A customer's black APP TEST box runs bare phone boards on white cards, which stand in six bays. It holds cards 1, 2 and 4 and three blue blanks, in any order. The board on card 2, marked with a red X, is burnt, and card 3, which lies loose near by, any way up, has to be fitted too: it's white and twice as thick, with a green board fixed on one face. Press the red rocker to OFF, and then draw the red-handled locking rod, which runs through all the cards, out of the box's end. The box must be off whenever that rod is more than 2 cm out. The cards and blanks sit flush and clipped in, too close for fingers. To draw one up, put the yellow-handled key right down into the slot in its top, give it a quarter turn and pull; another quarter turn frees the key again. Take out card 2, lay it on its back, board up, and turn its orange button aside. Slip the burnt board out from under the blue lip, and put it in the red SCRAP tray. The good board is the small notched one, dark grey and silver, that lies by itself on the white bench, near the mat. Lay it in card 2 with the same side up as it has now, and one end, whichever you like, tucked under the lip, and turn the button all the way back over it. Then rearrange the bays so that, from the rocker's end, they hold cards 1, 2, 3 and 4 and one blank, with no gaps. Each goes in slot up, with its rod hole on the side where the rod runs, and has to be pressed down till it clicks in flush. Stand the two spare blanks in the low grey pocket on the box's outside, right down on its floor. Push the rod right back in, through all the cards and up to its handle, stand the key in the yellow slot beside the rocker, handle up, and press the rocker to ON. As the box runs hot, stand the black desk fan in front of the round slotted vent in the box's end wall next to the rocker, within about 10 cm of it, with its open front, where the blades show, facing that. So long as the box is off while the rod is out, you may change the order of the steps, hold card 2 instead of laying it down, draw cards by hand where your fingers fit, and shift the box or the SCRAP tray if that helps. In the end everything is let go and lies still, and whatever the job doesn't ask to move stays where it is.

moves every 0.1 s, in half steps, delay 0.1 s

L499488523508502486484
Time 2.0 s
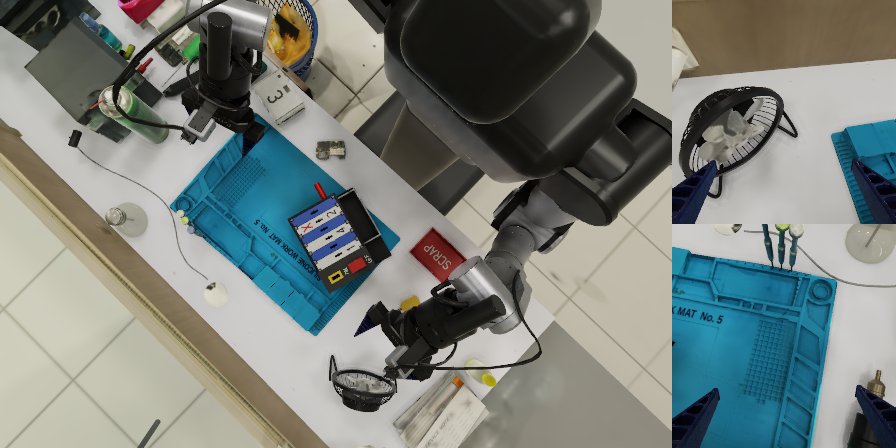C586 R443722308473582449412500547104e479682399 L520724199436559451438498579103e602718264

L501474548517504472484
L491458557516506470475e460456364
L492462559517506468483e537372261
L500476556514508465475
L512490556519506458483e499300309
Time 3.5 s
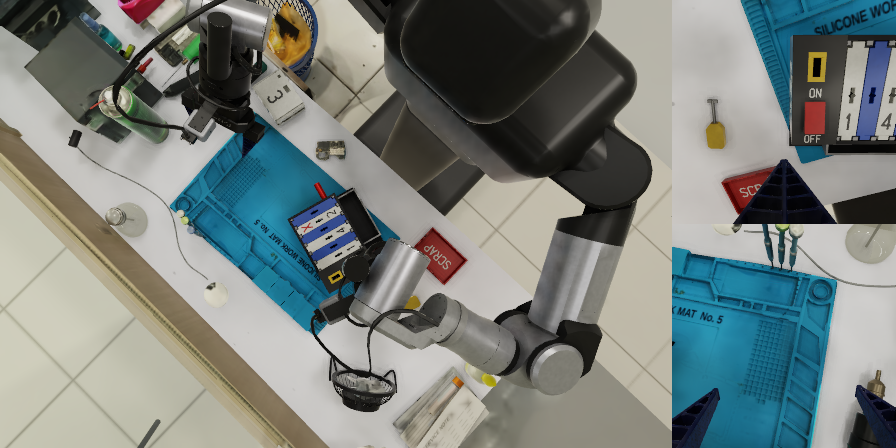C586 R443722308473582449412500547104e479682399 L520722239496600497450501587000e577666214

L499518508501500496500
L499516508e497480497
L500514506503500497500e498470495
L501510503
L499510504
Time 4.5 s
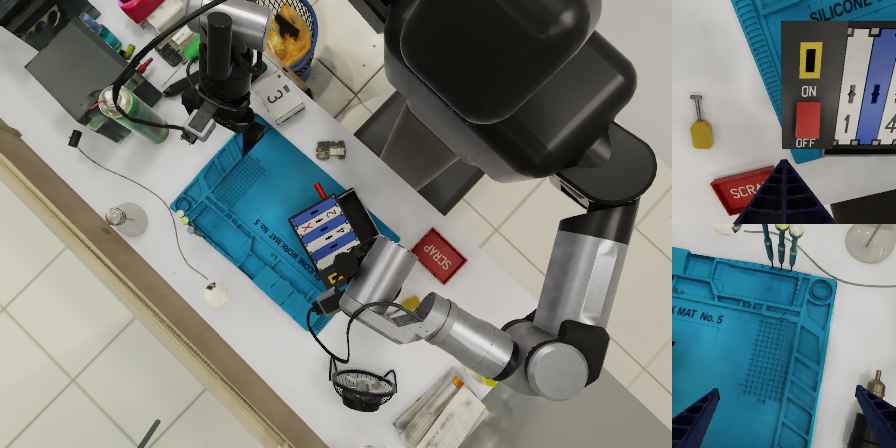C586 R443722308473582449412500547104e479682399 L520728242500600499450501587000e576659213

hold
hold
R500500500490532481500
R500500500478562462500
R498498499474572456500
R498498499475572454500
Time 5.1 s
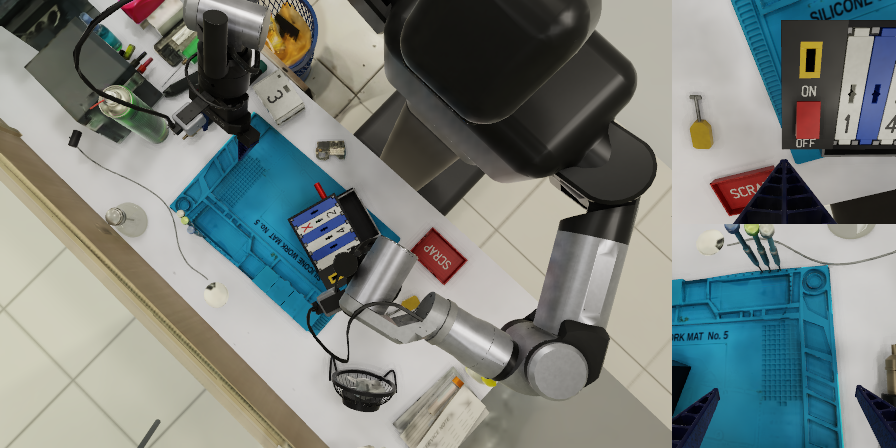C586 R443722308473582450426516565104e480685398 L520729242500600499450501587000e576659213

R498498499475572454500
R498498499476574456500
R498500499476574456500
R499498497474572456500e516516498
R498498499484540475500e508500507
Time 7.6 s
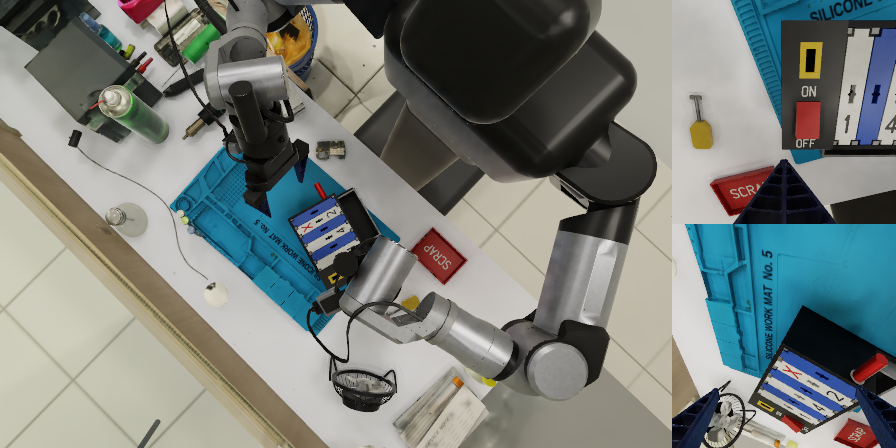C586 R477724279505589454559534573104e468690372 L520729242500600499450501587000e576659213

R553514491518516486500e474476458
R548516497520516488500e477476461
R543518504520518488500e478474463
R535518509521518491500e480474469
R528518511519518495500e482474469
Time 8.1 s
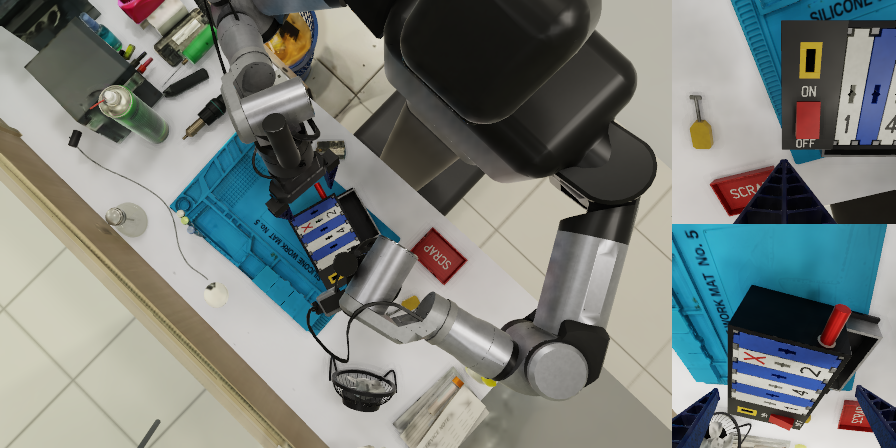C586 R490728278511594468574513566104e461684362 L520729242500600499450501587000e576659213

R521518512519518496500e485474473
R516516515516516498500e487476478
R510514513513516499500e488480480
R508512512513514501500e492482482
R505510510510512502500e493484484
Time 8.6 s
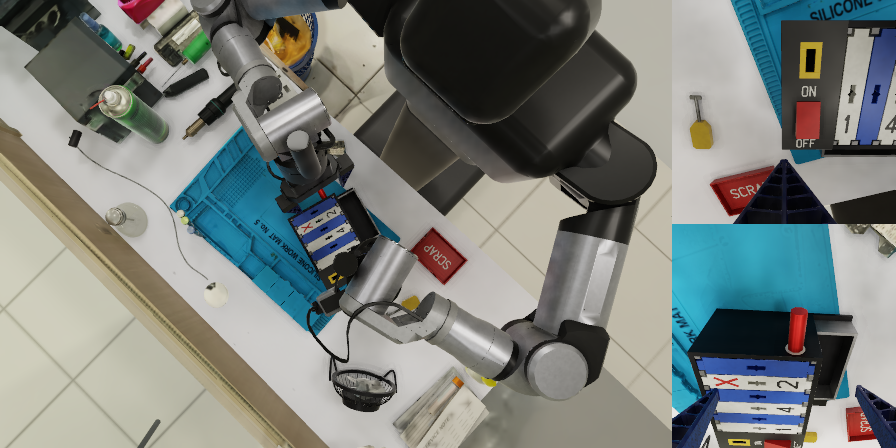C586 R495733282510598481584502554104e458679356 L520729242500600499450501587000e576659213

R501506509508508501500e495488492
R500504506e498494495
Re498498499
hold
hold
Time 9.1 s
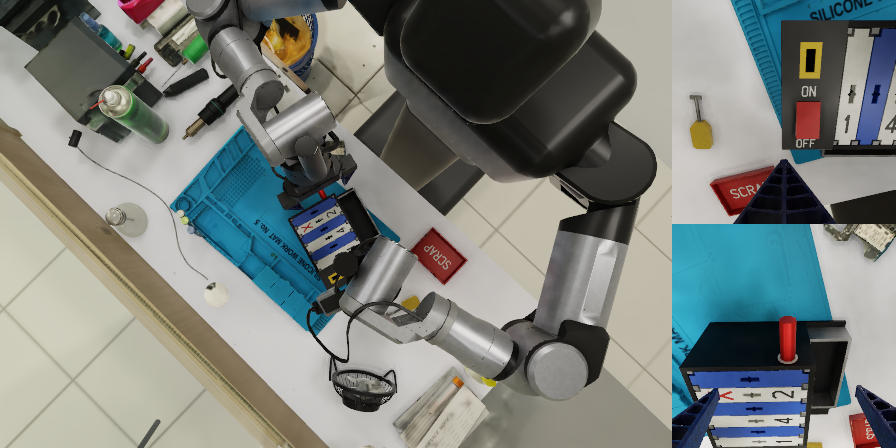C586 R495734283509598485587500550104e457676354 L520729242500600499450501587000e575659213

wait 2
L492524514500502500500
L486550531
L491554533503504499500
L496542520
L500530506e492502503
L501524503e495496502
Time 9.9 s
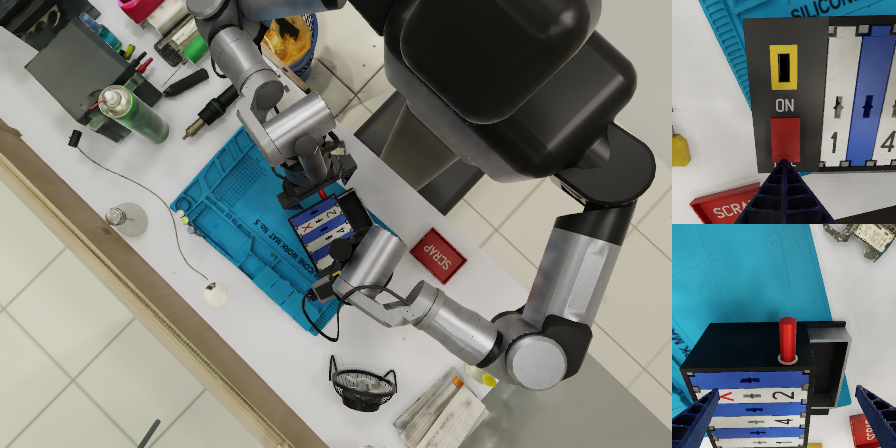C586 R495734283509598485587500550104e457676354 L518738247499600499452500588000e572663215

L501512498
L501508498
L500490496
L500472494
L498456482501498498540
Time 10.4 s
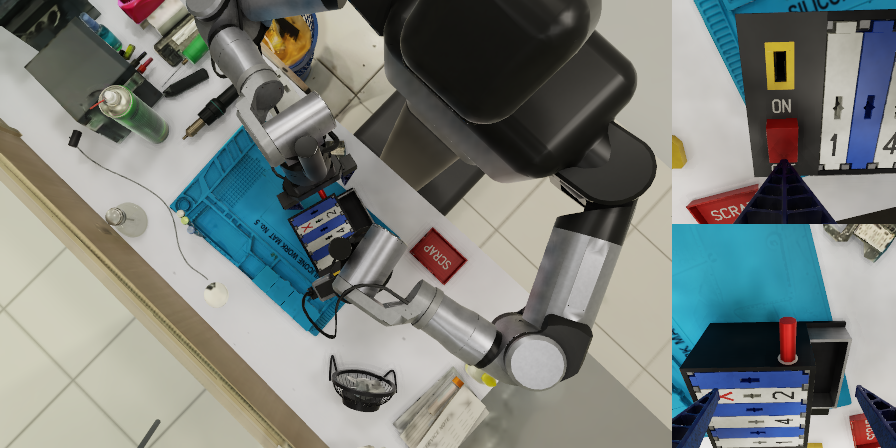C586 R495734283509598485587500550104e457676354 L518738247500600500452500588000e572662215

L498454473500500500540
L498472478500500500529
L500492494500500500510
L500500500
hold
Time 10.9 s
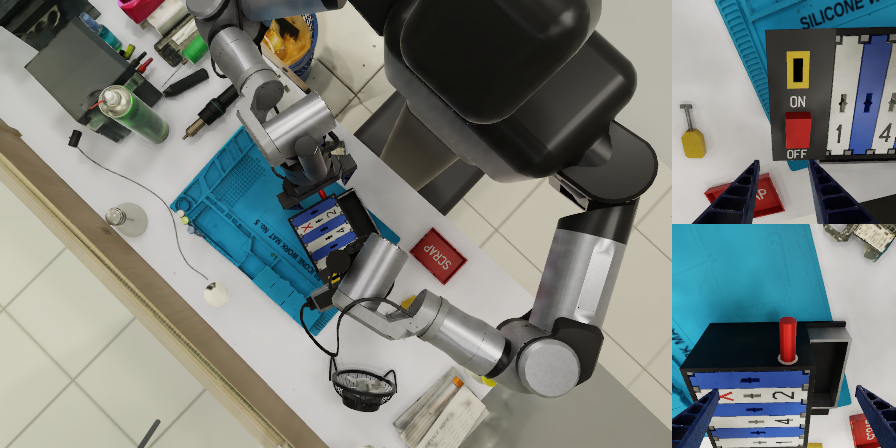C586 R495734283509598485587500550104e457676354 L518731243500600500452500588039e575658214

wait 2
L521508489502500516507
L542514480505502532507
L561516476506504534511
L559512482505506536508
L557508479501506535512
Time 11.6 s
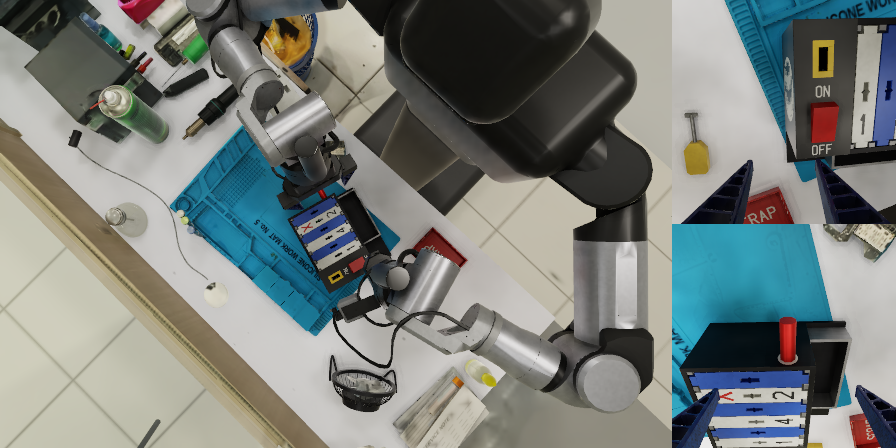C586 R495734283509598485587500550104e457676354 L525733238478598502455488588050e596657210

L559506482498506532508
L557504481497506531512
L559504480495504530508
L557510481492502527512
L555514485488502525508
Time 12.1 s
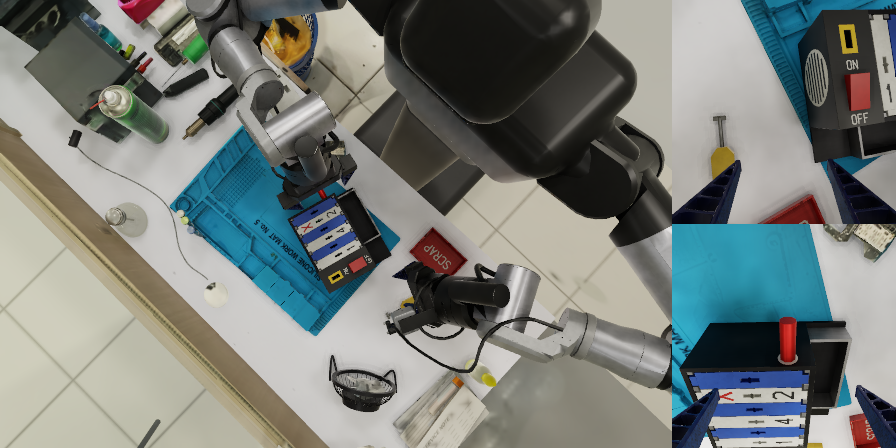C586 R495734283509598485587500550104e457676354 L537734231449586499464479591068e629646215

L552524488486500525512
L549534491485498522508
L543544495481494522511
L541552494477492525508e541558522
L535558499475488527512e547586529
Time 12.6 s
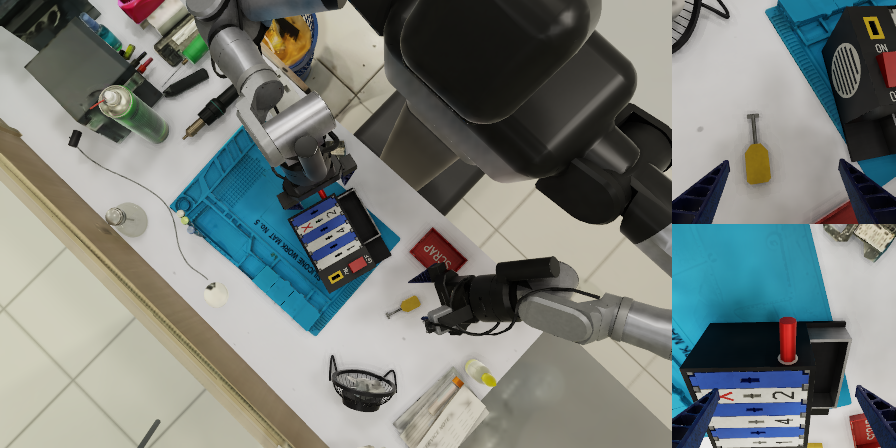C586 R495734283509598485587500550104e457676354 L546739226433573487467487593086e640642223

L534558496475486525508e550598537
L530552499479486522500e545594543
L524536499489490513500e531560531
L518528498493492506508
L508518495492494505508
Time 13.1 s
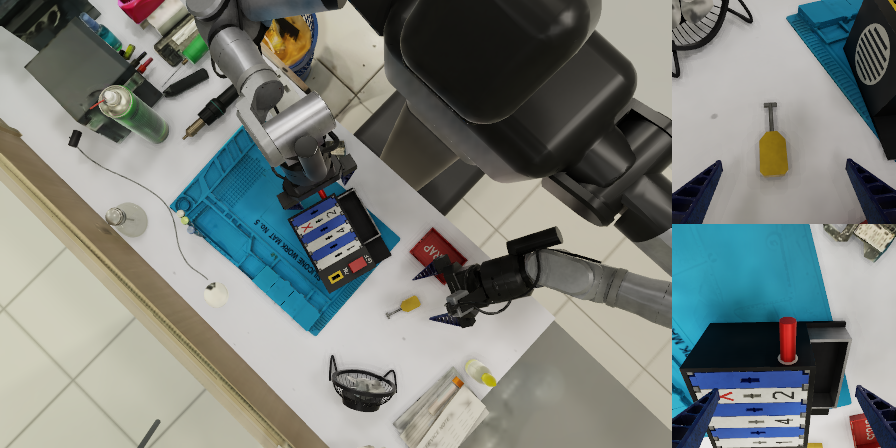C586 R495734283509598485587500550104e457676354 L551748225424559471461496592097e648659229

L511522498494492504505
L510518497496494505500
L509516499496496505500
L508514497494496504500
L508514497494494504500
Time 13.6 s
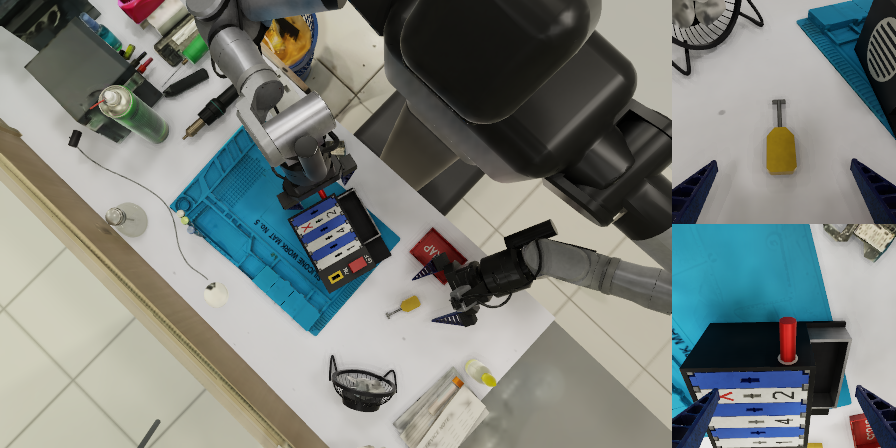C586 R495734283509598485587500550104e457676354 L552752224423553464457499590102e651666234

L508514497497494503500
L506512500
L504506500
hold
hold
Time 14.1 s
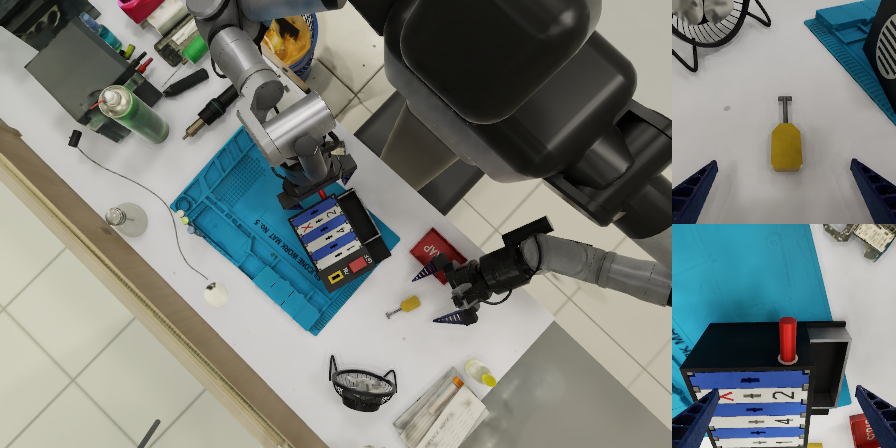C586 R495734283509598485587500550104e457676354 L553754223423550461455500589102e651670236

hold
L494510498500500500479
L485520494500500500479
L477524493500500500467
L477524493500498500478
L481520495499500502479
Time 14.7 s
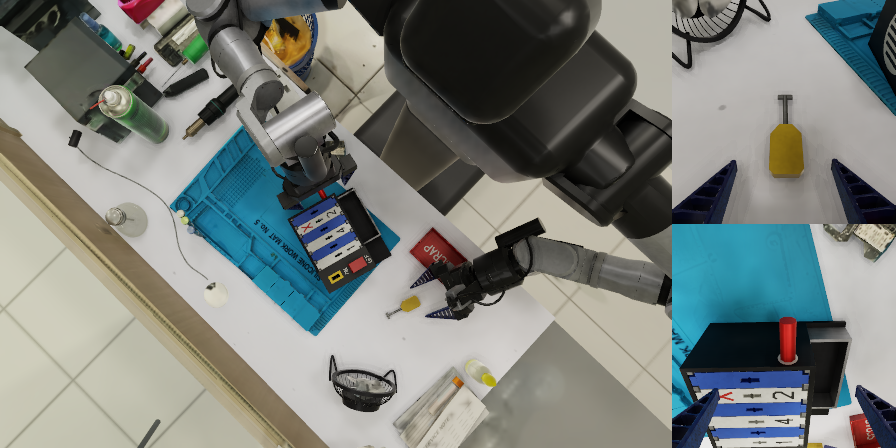C586 R495734283509598485587500550104e457676354 L550758222423550460454500589068e650674237

L485516494500500500489
L488514493500500500484
L485510494500500500489
L491508496500500500467
L494502498500500500472
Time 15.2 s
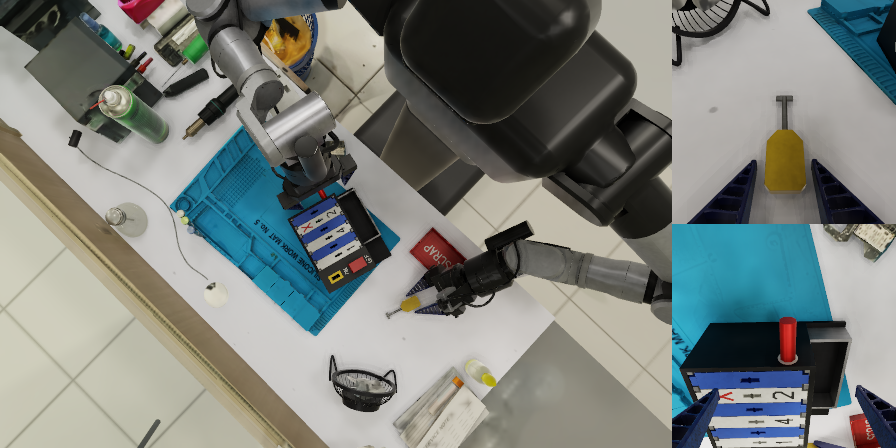C586 R495734283509598485587500550104e457676354 L547761221423550460454500589037e648679237

L499502502500502500484
L499502502500500500488
L500502500500500500488
L502502501500500500488
hold
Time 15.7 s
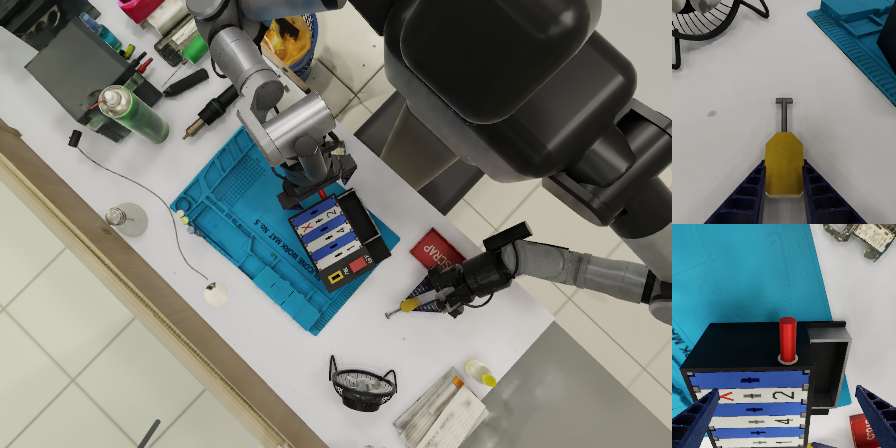C586 R495734283509598485587500550104e457676354 L546761220423550460454501589027e648679237

hold
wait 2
L502484501
L500466500
L496452500
L494450500
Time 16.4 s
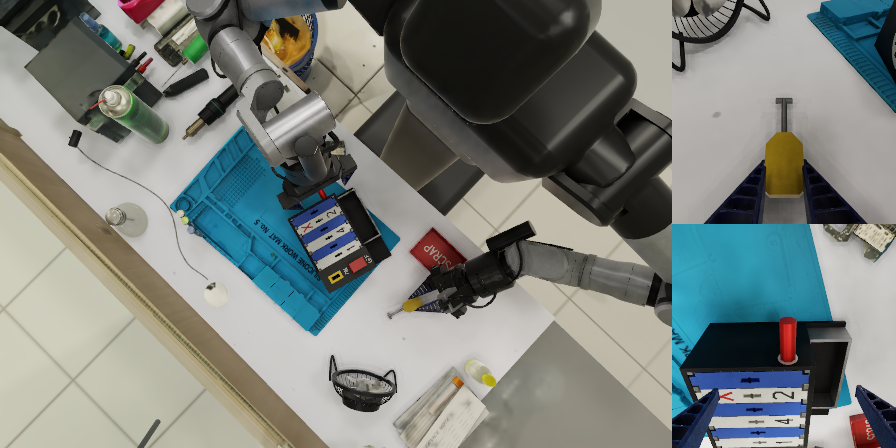C586 R495734283509598485587500550104e457676354 L547758221423551460454501589027e648677236

L496470500
L494486500
L496494499
L496494499
L496494499
L496494499
L496494499
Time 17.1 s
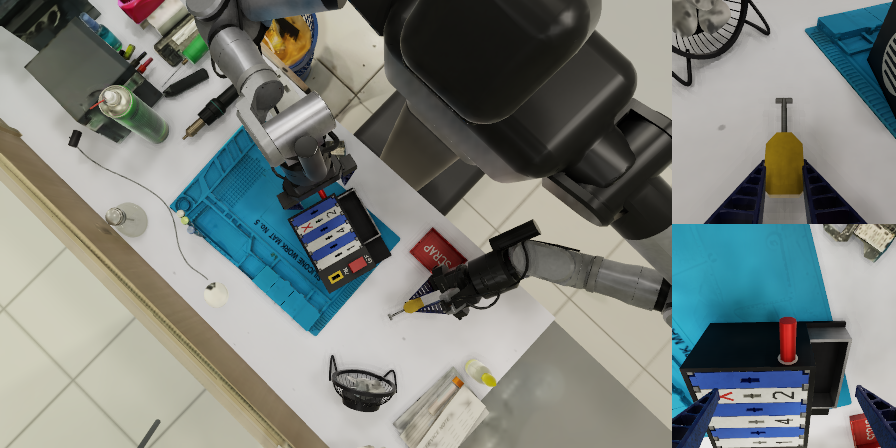C586 R495734283509598485587500550104e457676354 L547754221423550460454501589027e649673234

L496496499
hold
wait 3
L500486500517496500490
L500470500532494500490
L495458502536494501490
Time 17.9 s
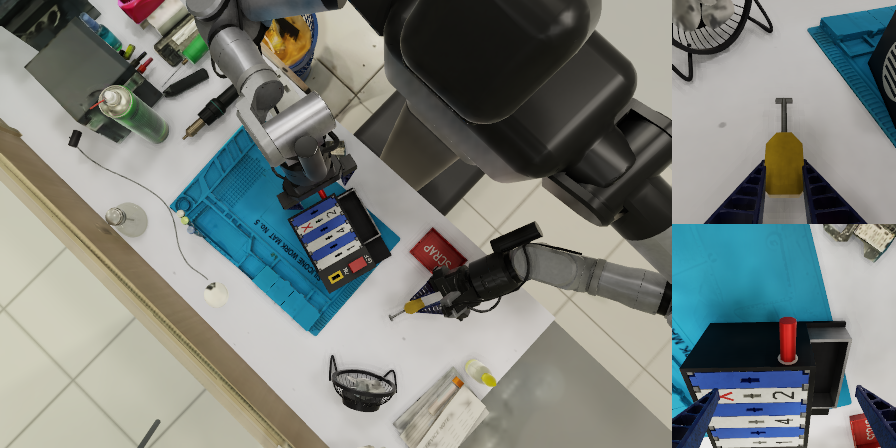C586 R495734283509598485587500550104e457676354 L547752220424554463452493587027e648669232

L496460505536492501490
L497460503535490499490
L497460501535490499490
L492460503535490499490
L494464504534490496490
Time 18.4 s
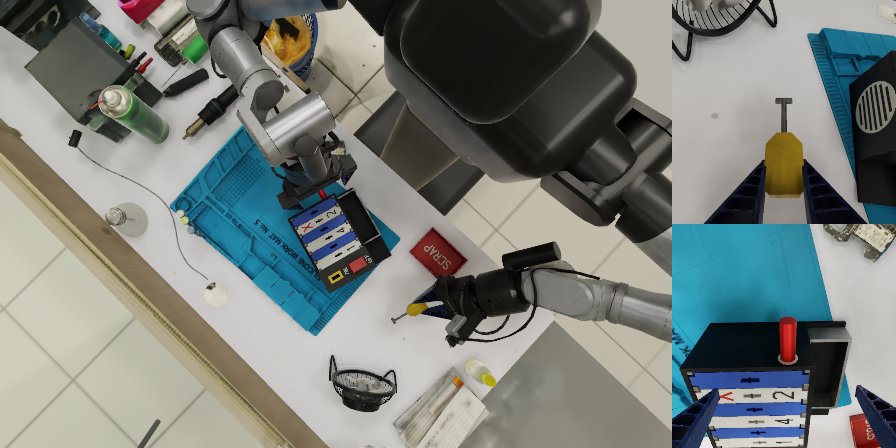C586 R495734283509598485587500550104e457676354 L547743221428565476444466575027e645650225

L490464505534490496490
L488468504534488494490
L481470504533486493490
L477470504531486493490
L467474507531486493490
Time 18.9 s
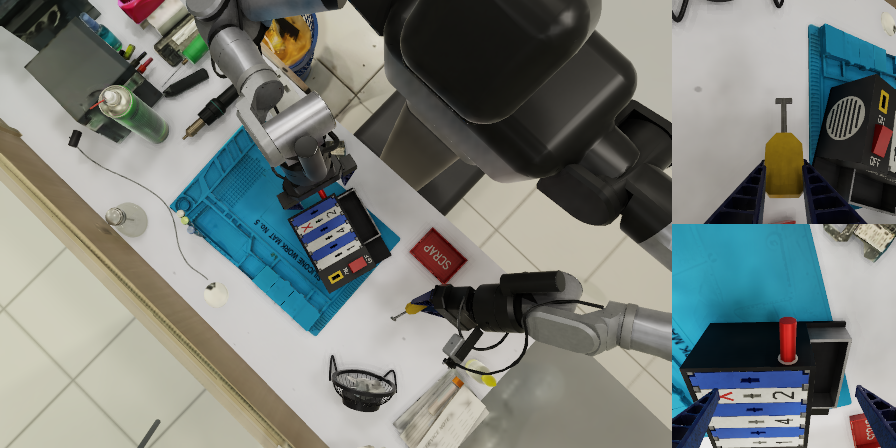C586 R495734283509598485587500550104e457676354 L545735223434575490433449554027e640638223

L462476509533484492490
L454478512536482490490
L449478515535482488490
L450480513530484488490
L453482512528482489490
